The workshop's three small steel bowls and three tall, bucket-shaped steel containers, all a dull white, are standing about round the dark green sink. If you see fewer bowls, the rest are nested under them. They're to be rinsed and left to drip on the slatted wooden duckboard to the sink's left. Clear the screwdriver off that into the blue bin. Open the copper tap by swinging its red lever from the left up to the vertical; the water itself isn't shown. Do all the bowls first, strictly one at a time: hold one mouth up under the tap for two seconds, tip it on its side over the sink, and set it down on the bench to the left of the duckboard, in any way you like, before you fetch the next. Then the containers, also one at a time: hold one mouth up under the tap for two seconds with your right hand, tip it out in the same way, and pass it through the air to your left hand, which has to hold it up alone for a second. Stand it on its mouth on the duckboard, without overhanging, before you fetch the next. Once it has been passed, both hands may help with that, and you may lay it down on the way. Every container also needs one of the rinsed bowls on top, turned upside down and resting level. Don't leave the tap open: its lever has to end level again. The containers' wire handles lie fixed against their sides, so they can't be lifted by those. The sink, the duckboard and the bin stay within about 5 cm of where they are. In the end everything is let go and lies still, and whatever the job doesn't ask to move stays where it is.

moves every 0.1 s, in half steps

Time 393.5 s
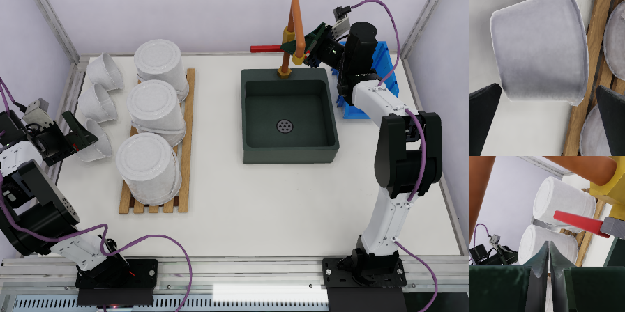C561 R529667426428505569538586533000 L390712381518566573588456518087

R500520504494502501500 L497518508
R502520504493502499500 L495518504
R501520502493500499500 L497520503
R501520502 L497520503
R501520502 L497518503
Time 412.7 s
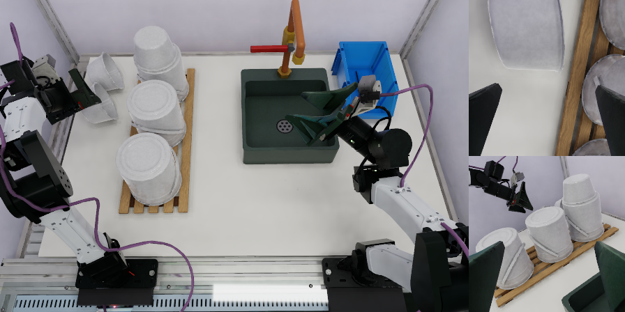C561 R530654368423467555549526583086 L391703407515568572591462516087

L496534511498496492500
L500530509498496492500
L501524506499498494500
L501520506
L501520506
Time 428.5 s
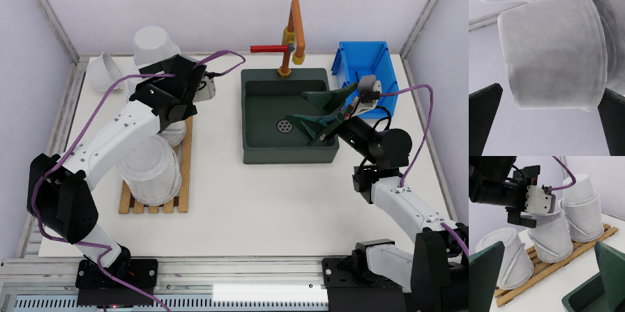C561 R530654368423467555549526583086 L444677397469554578518584448086

L503510483
L507512477
L510510473
L510500478
L509492476506498495500
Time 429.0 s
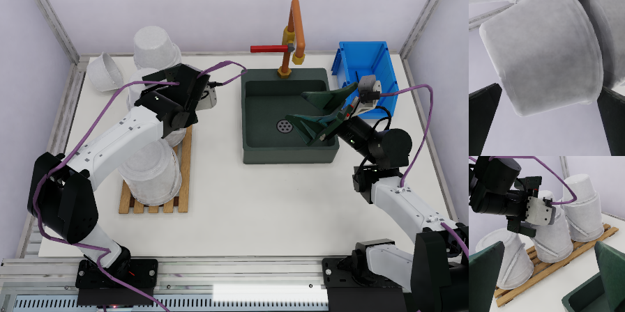C561 R530654368423467555549526583086 L445682395467556576515583446087

L508484474506498495500
L507484472506498495500
L506482471506498495500
L505482469505498496500
L503482468505498496500
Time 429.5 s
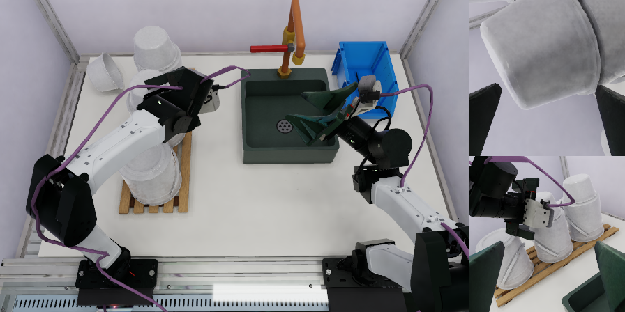C561 R530654368423467555549526583086 L446682393468555577516583447087

L501484469
L498486472
L496488478
L495488480
L495488480
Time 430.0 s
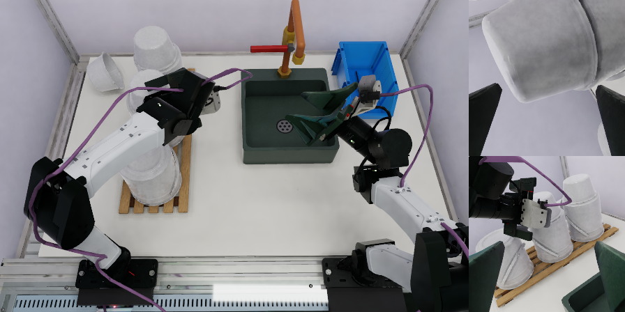C561 R530654368423467555549526583086 L447681391469555578517584448087

L496490482
L497490484
L495494489
L497500495
hold
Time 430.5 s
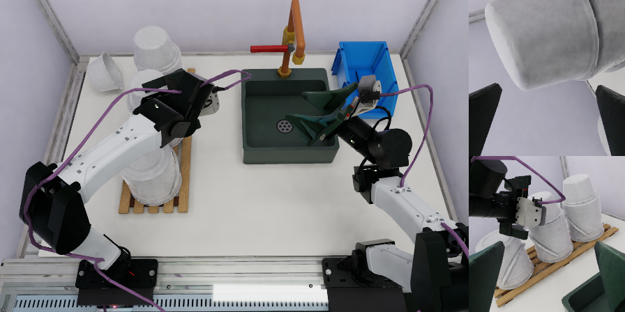C561 R530654368423467555549526583086 L446680389469554578518584449087

hold
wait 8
L500482496
L499462489499498498500
L483452486499496489500
L466442489503492479500
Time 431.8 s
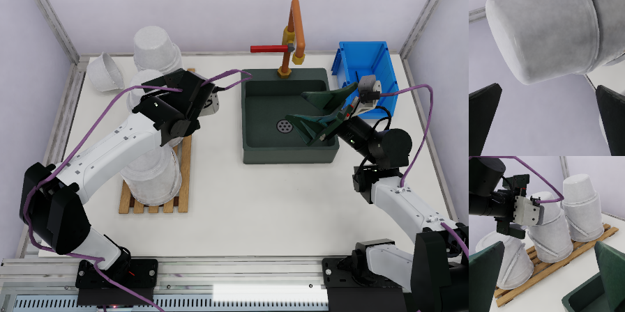C561 R530654368423467555549526583086 L446678387468556577518583447087

L438452494504486465500
L418460498503484454500
L412468505505482445500
L420476508505484440500
L436488514505486438500
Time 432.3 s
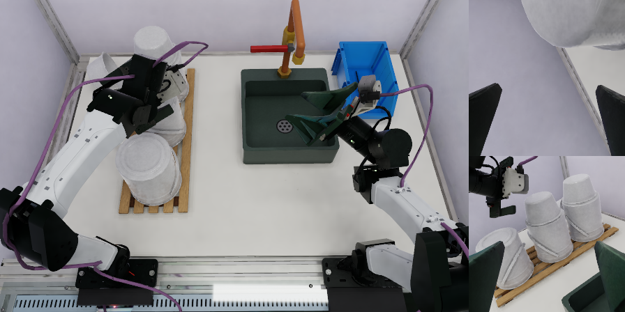C561 R530654368423467555549526583086 L429673387470560574542578454087

L445494519505488438500
L453494526505488440500
L457488531509488439500
L463484539514488439500
L466490546514486439500
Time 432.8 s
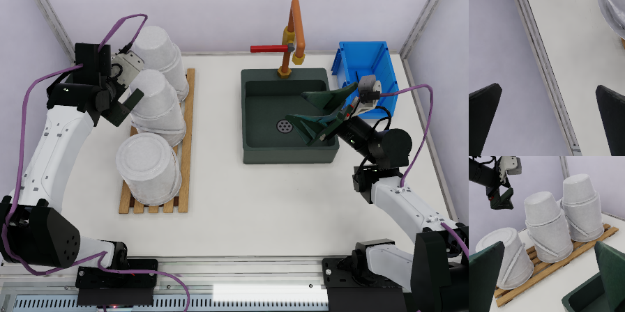C561 R530654368423467555549526583086 L412675390478568570573559466087

L473500556512486440500
L478504567514486439500
L481506577516484440500
L481506584519482441500
L483508592521482440500
